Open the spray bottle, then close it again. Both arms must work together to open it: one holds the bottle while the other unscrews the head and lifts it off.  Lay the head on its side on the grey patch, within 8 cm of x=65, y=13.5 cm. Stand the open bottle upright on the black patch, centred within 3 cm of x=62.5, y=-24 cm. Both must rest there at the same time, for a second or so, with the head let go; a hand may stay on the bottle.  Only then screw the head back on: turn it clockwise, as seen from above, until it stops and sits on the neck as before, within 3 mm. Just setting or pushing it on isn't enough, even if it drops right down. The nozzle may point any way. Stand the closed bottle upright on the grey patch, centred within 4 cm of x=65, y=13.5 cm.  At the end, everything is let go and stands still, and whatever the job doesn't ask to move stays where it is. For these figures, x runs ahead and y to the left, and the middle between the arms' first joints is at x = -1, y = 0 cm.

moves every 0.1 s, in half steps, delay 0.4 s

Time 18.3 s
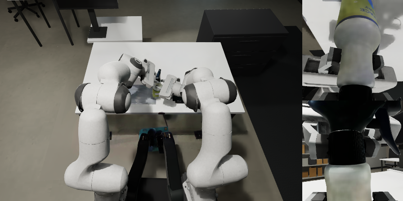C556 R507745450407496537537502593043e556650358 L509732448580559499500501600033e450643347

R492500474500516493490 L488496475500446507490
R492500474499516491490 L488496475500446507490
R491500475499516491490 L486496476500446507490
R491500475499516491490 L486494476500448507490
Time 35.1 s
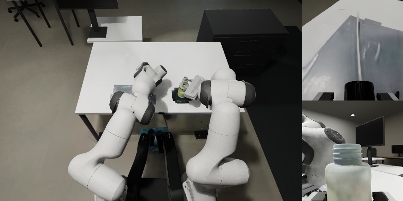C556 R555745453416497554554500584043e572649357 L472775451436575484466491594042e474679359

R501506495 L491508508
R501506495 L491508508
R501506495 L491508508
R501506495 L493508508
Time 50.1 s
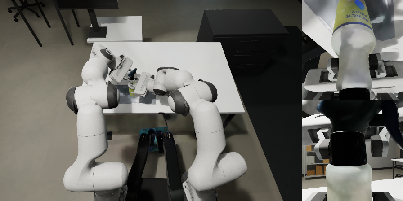C556 R463745454404498528528500596043e541660361 L459731454574561471539496592043e433658358

R497492490501500497514 L456484532495482499500
R510480494 L479494524496490500500
R523474496 L495500519
R544470489 L502502515
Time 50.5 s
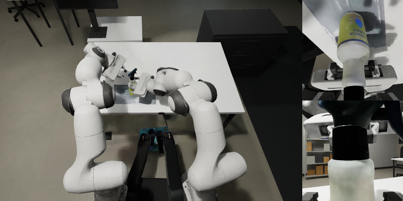C556 R462748453404499527527501596080e541661361 L448728457576561479530496595043e430658357

R562466483 L503504514
R561462481 L503504514
R560456480 L503504514
R552454477 L503504514
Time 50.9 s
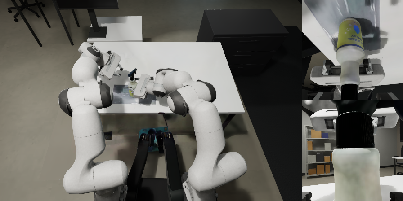C556 R463749452404500527527502596077e541661361 L445726458577561481526497596043e428658357

R546456476 L503504510
R540458477 L501502506
R536460479
R531460482
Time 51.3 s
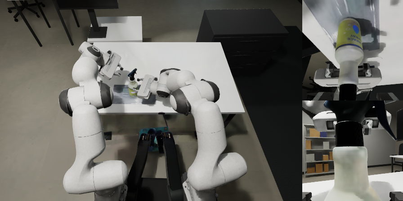C556 R471748451404501529529502596077e544658360 L446727460577561482525497597043e428659358

R529462483 L497498499
R529462483
R530462485
R526462485
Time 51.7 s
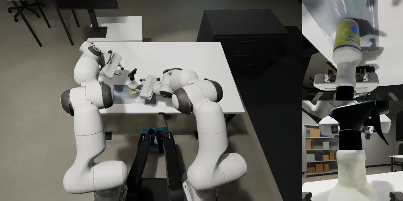C556 R474748450404501529529502596077e546656359 L446727460577561481526498597043e428661358

R523462487
R516462488
R515464489
R513464490
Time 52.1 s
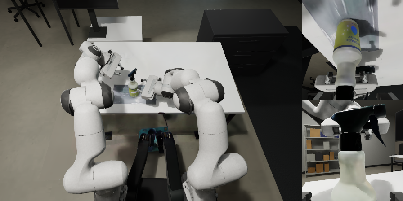C556 R476748449404501529529502596077e546655359 L446727460577561481526498597043e428661359

R513470490
R509478492
R504490495
hold
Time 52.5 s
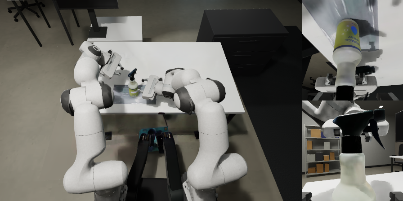C556 R477746448404500528528501596077e547653358 L446727460577561481526498597043e428661359

R498504501
R498506501
R498504504
R498504504
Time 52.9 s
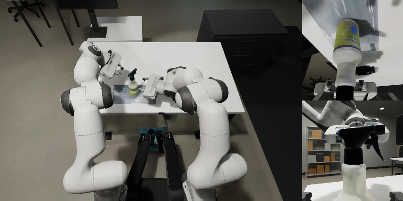C556 R479742447404499528528500596077e548651357 L446727460577561481526498597043e428661359

R498504504
R498504504
R498504504
R498504504
R498504504
R498504504
R498502504
R499500505
R499500505
R498500504
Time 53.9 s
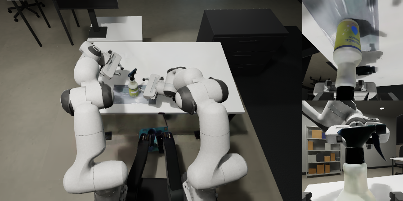C556 R479743447404499528528500596077e548651357 L446727460577561481526498597043e428661359

hold
hold
hold
hold
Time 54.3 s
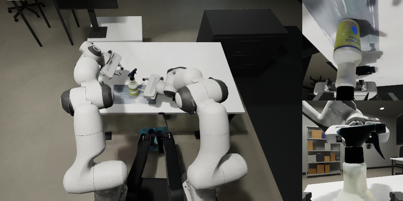C556 R479743447404499528528500596077e548651357 L446727460577561481526498597043e428661359

hold
hold
hold
hold
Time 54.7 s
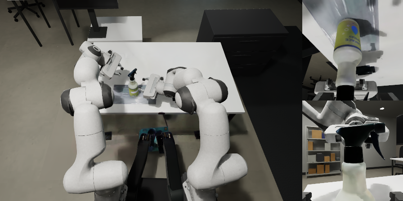C556 R479743447404499528528500596077e548652357 L446727460577561481526498597043e428660358

hold
hold
hold
hold
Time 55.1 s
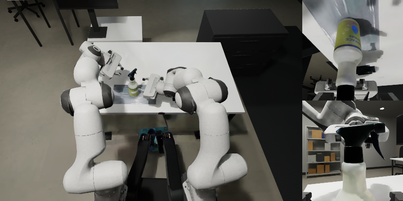C556 R479743447404499528528500596077e548652357 L446727460577561481526498597043e428660358

hold
hold
hold
hold
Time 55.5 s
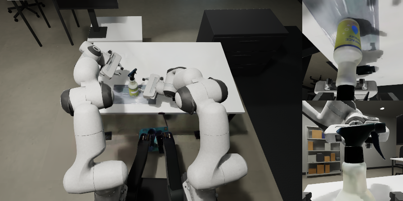C556 R478743447404499527527500596077e548652357 L446727460577561481526498597043e428660358

done
